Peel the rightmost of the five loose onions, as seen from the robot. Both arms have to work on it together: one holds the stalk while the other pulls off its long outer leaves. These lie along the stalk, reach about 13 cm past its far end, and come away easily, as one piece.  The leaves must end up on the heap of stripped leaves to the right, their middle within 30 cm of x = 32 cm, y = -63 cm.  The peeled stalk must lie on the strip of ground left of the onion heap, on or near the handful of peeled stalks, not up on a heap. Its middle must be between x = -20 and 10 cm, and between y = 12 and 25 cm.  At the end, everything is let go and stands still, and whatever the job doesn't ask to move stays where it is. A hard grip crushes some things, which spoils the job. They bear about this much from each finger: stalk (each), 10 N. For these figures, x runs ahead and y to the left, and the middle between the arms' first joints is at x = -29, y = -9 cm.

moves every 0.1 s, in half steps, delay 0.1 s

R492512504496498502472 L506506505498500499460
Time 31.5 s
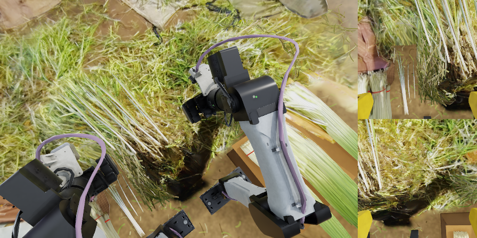C569 R519630316475589537584501555095 L441627265475587542583498555095

R485524506491496505472 L513510510497498498460
R463558515477490510485 L527526524494496495460
R444584520465486516500 L540542533491492493460
R428604525458482521500 L548552540487488490460
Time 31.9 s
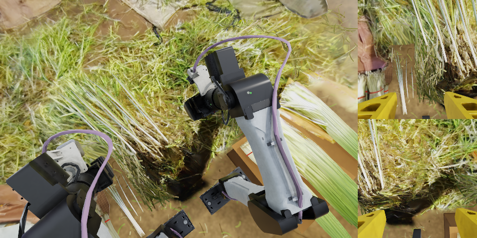C569 R516637317472592528582508556067 L446630268477589540584498554027

R422608526455480526500 L548552540486482492473
R418604525457480530500 L544550541486480492489
R415600525458478531500 L542554540486478492500
R414600520457478533500 L541554539486476492500
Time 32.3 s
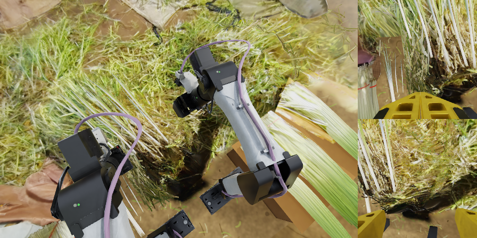C569 R505656322461592502576531557067 L456638276481592533583497555000

R415602515456478531500 L543556539485476493500
R418600502456478531500 L543554539485478493500
R419596490457478530500 L542554537485478493500
R428574482465480526500 L535548530486480495500
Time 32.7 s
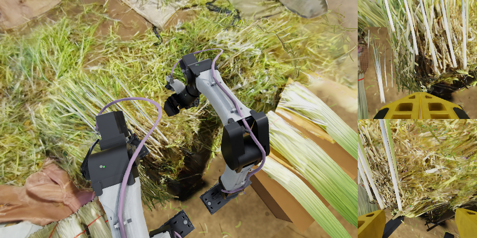C569 R494676325453585476567552553067 L465647284484596525580497560000

R437558477470482522500 L530542523488482496500
R452530480480486520500 L520528513490486497500
R464514485487490517500 L512522507491488498500
R477498490492494514500 L503512500494490501500
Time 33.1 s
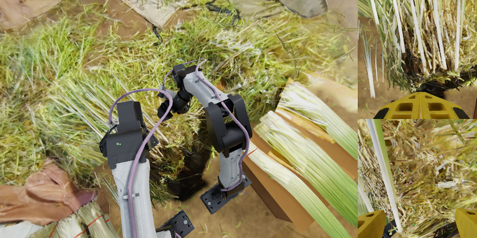C569 R487686322450578463560563550067 L469652288486597520576497565000

R485492493494496511500 L501504496496494502500
R489492491494496508500 L498502493496496502500
R492494491494496505500 L498502493495496504500
R492494491494498505500 L498502493495498504500
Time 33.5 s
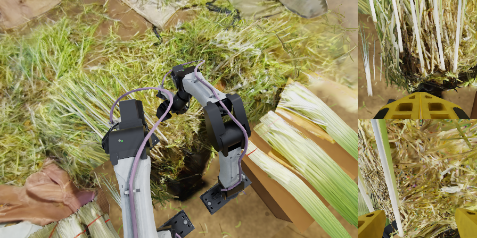C569 R486686322448576462557564551067 L470653288486597520575497566000

R495494491492498504500 L498502493495498504500
R497496490493498502500 L498502493
R499496492 L498500493
R501498493 L499500494
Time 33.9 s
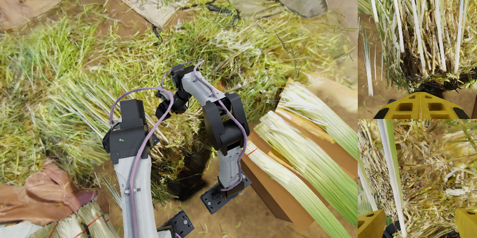C569 R485685322446574460556567550067 L469653288485597519574499567000

R501498496 L501498496
hold
hold
hold
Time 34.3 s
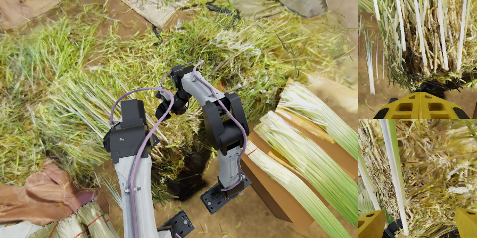C569 R485685321447574459556567549067 L469653288485597518574500567000

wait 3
R497506498
R495510494
R489518489
R485526483501498498500
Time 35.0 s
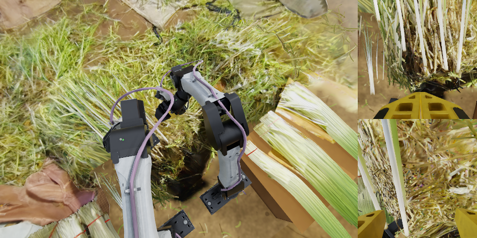C569 R485685320447574459555567550067 L469653288484597518574500567000

R483532479
R482534481
R484534485
R483534487
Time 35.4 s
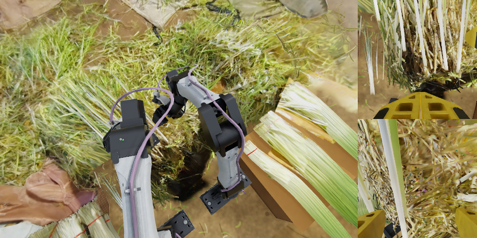C569 R482690317448574457554567551067 L469653288484597518574500567000

R489528494
R494524498
R499516502
R500514500
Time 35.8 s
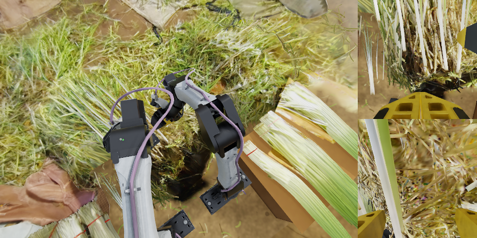C569 R480692316448575458554566551067 L469653288484597518574500567000

R508510503
R512508507
R517506511
R520506513
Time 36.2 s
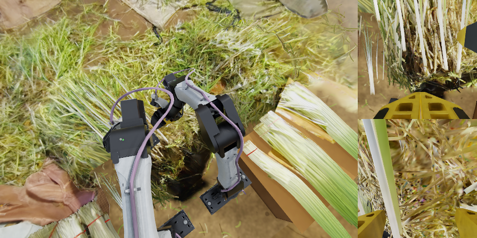C569 R480692316448575459554566551067 L469653288484597518574500567000

R523504516
R524502518
R524504518
R524504518
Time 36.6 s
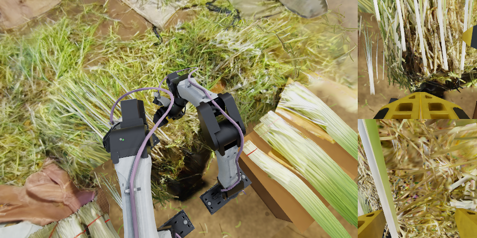C569 R483692319447574459555567550067 L469653288484597518574500567000

R525504517
R525506517
R525498514502502497500
R525490514505504496500
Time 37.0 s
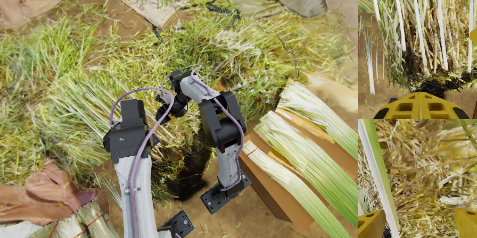C569 R485692321447574459554567550067 L469653288484597518574500567000

R533468520514508495500
R544444529522514494500
R563412549534526486500 L505504506
R579392558540538481500 L511508511498498499500
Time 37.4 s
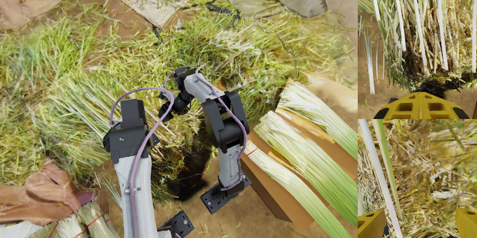C569 R488689324445576464557565551067 L469653288484597518574500567000

R591396568539552469492 L526522528497496498500
R601410576533564460492 L538534542494492495500
R605422584529570456491 L552550558489488494500
R607424590530576455495 L557558567488484493500
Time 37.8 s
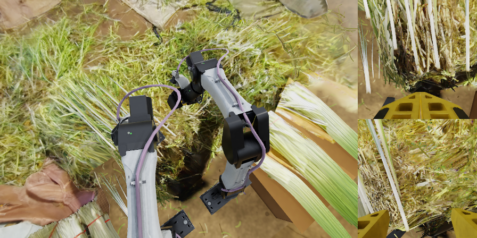C569 R502671336452587495577545544058 L476656293486598515574500567000

R611418591533578454492 L559564571489482491500
R614412588533580454495 L557566570491482493500
R617406591535580454492 L552576560489482491500
R620404590537582455495 L547584554487484490500
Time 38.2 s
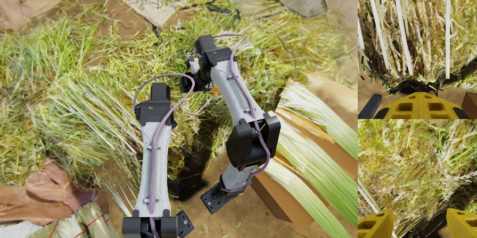C569 R515660349473594520595523520048 L485666304489599509570502571000

R616414582533578457493 L533584539487488490500
R611430573529574459500 L522578530489490491500
R591458555520560467500 L514560518493494492519
R575476540514548473500 L509546512495496494519
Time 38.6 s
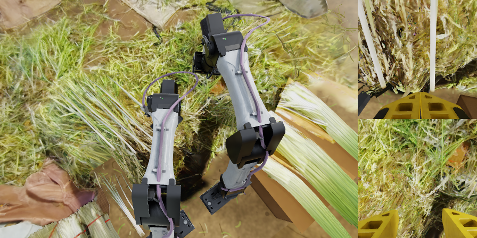C569 R527647361497592539599507492042 L489676309492600503567503574004

R554486524510534480500 L506534505495496496514
R541488519510524487500 L504530498494498498500
R533490513510518490500 L502530494491498498500
R527490514509514492500 L502528494491498498500
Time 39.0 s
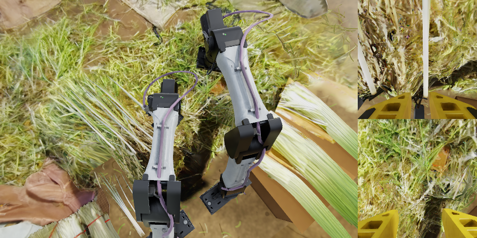C569 R530647362506592539599501483042 L490677310493600505567501575018

R525490514511512493500 L502528491491498498500
R523490513511512493500 L502528491491498498500
R520490513509510495500 L501524493493500499500
R513492510508506496500 L501516496
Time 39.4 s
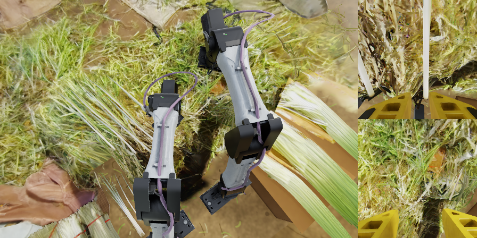C569 R533647363510591541598499479042 L490680310494600502566503575018

R507494508506504499500 L500508497
R502496504
R500494500
R498496499
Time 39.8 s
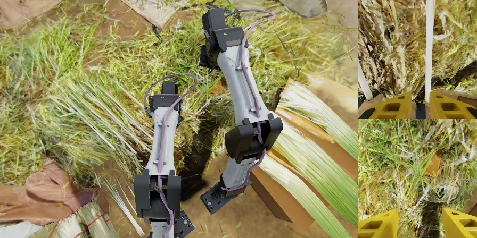C569 R534646364511590542597499477042 L490681309494600501566504575018

R498496496
R498496496
R500496497
R498494499
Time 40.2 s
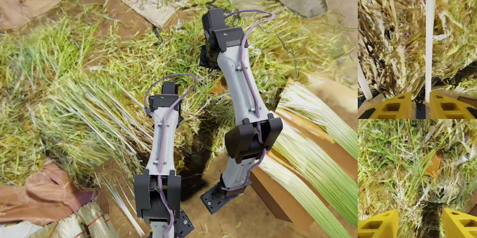C569 R534647364511590542597499477042 L490681309494600501566504575018

R498494499
R498494499
R498494499
R498496499
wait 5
L503502502
L505508504
L505508504
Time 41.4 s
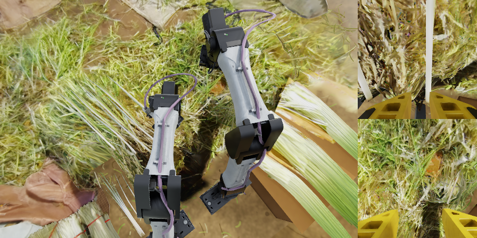C569 R534646364511590543597499477042 L490681309494600501566503575018

L506512505
L509516507
L508516506
L508522506
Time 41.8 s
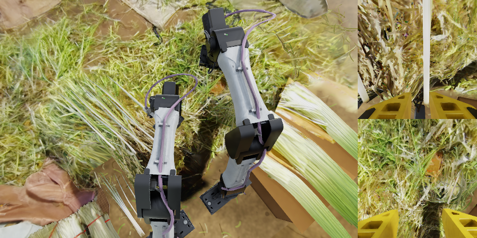C569 R533646364511590543597499477042 L491682310494600502567503574018

L508526506
L508526503
L506528505
L505532504
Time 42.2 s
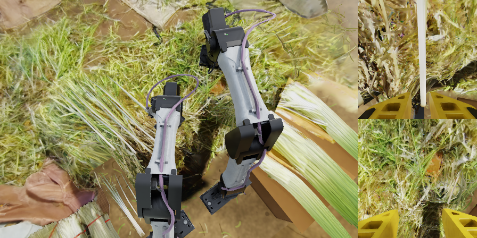C569 R533646364511590543597499477042 L492683310494600503567502574018

L505530504
L503532502
L503534502
L503532502
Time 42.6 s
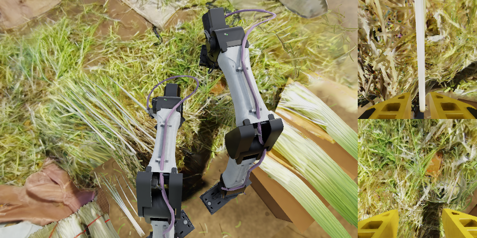C569 R534646364511590543597499477042 L492685310494600503567502574018

L503534502
L503534502
L503532502
L503532502
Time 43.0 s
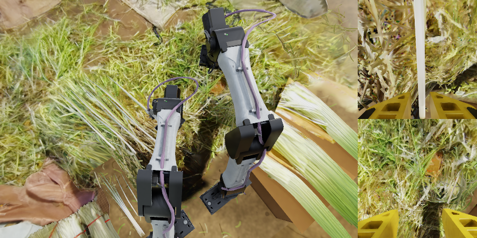C569 R534646364511590543597499477042 L492688310494600503567502574018

L503534502
L504532501
L504532501
L504534501
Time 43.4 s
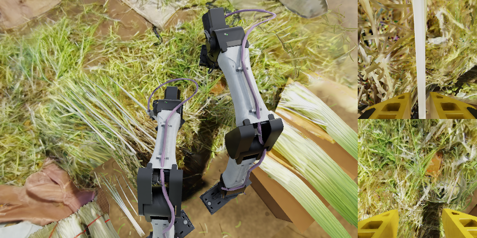C569 R534646364511590543597499477042 L492690310494600503567502574018

L503536502
L500500500500500500500
L500500500
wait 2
L500502503500500500488
L500502503500500500488
L501502506503500500494
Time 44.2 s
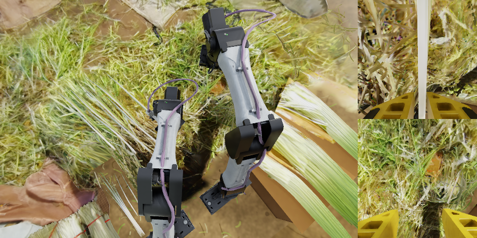C569 R534646364511590543597499477042 L492690310493600502567503574009

hold
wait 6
R497500500 L500490500
L501480498
R492500501 L500448500500500497500
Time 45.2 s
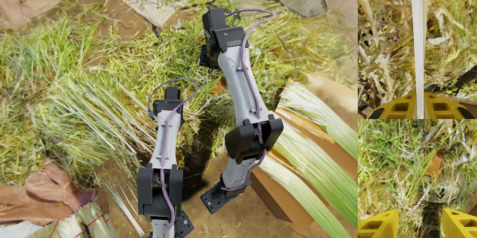C569 R533646364511590543597499477042 L492690310494600503567502574006

R487502500500498500500 L500414503
R482502501500498503500 L499392492501512496500
R474504500502498504500 L497390475499526494500
R466504501504498505500 L494420449497542490500
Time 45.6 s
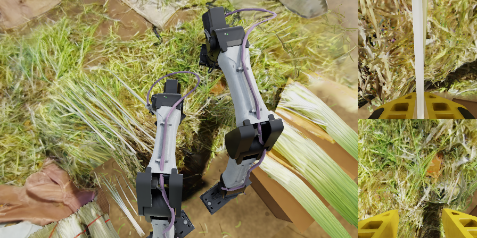C569 R533645364510590543597500478042 L493679313496600506570499571006

R459504504505498506500 L488440443504552485500
R454504505507498508500 L487456445512558479500
R449504506507498511500 L491470450516562472500
R445506506507498511500 L497472465521566463500
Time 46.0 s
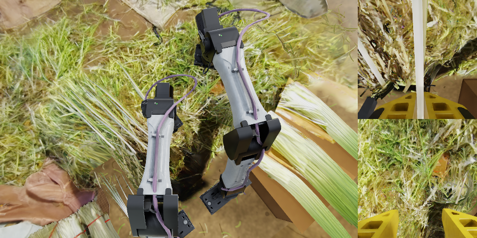C569 R527645364507589546598503480042 L490673303506600507584491554006

R442506506509498512500 L501472473524568456500
R437506507509498512500 L505472474525570451500
R434504507507498513500 L509470469524572446500
R435502508510498513500 L514468465522572446500
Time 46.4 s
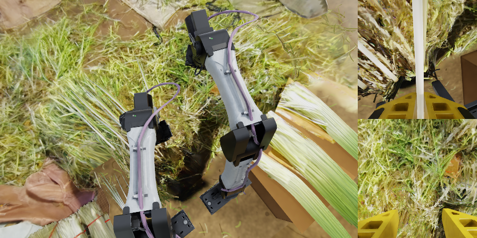C569 R518645364502587549598508482042 L487672299529595510591469527006

R440504509510498513500 L517466458517574445500
R449506511509500512500 L520470457510568447500
R455508509505500509500 L519474462505564451500
R467508507504500508500 L520474467505550458500
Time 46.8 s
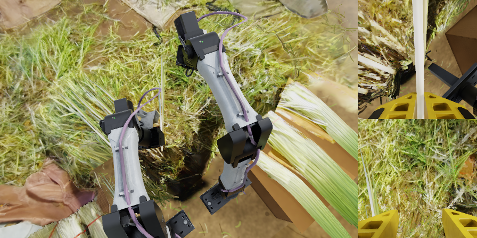C569 R510644365497585552598513484042 L486671294551586502586449498006

R474508508502500507500 L519470472503538464500
R481510508 L519470479502524474500
R487510507 L515472487502512481500
R487512507 L513476490501506486500
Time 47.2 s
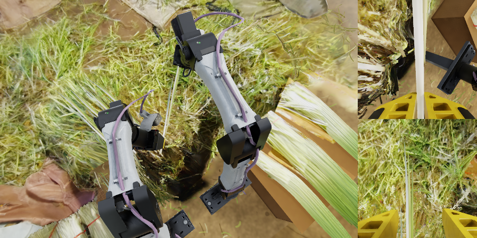C569 R509644365496585553598515484042 L487670291559580495579441485006

R487512507 L512478494500502487500
R487512507 L511478496499500489500
R488512506 L511478496499500489500
R492514504 L508482496499500489500
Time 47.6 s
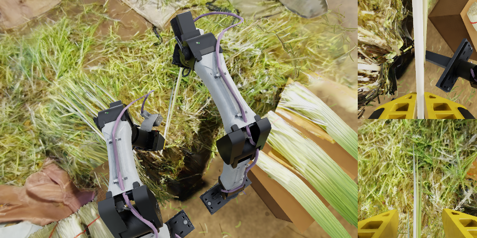C569 R507643366495584554597517484042 L488668291561579494577439483006

R496516502 L505490496499500492500
R500516500 L502496497
R500514500
R502510501
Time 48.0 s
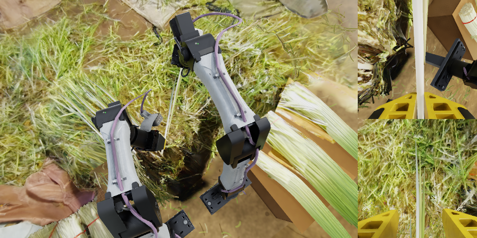C569 R507644366494584554597517484042 L488667290564576494575436484006

R502506501
hold
hold
hold
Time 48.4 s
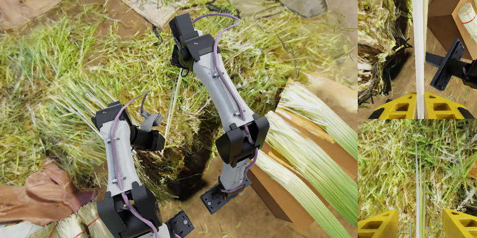C569 R507645366495585553597516484042 L488667290564576494575436484006

R501514508
R500528520
R498554539501502498500
R497574553501504498500
R497584556
R498584554504504501500
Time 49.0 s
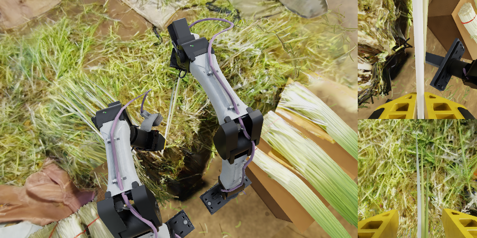C569 R505657371496586551597515483042 L488667290564576494575436484006

R497568543506504502500
R494554534509502502500
R493532525510502503500
R495518519509502502500
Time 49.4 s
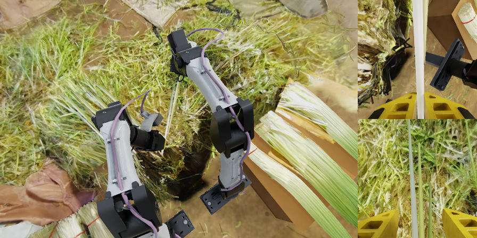C569 R505669374496586550597514482042 L488667290564576494575436484006

R498504516509502502500
R500498513507502501500
R504498508504502501472
R505496506503502500472
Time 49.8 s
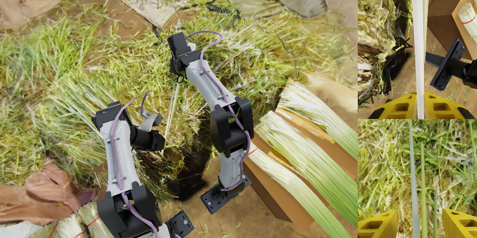C569 R504670376495585552597516483028 L488667290564576494575436484006

R505496504503502500486
R503496502
R503496502
R503496502
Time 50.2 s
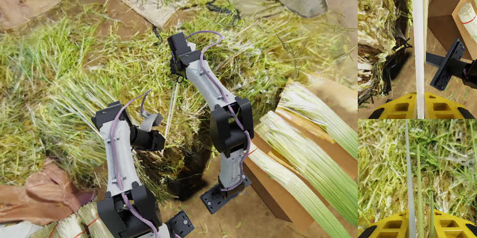C569 R504670376495585553597516483015 L488667290564576494575436484006

R503496502
R503496502
R502496501
R502496501
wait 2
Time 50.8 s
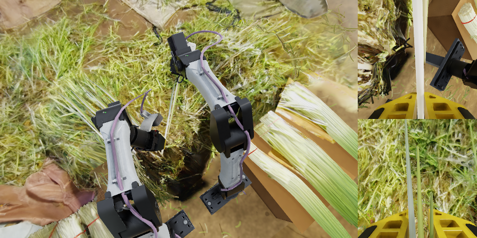C569 R504670376496585553597516482015 L488667290564576494575436484006

hold
R500496500500500500509
R500498500500500500509
R500496500500500500505
hold
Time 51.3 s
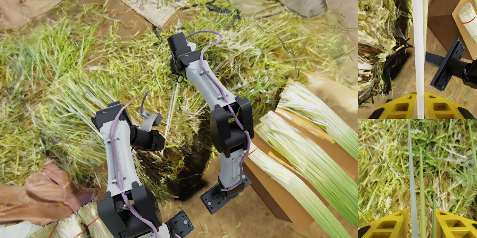C569 R504670376496585553597516482023 L488667290564576494575436484006

hold
hold
R500498500500500500490
R500498500500500500490
R500498500500500500494
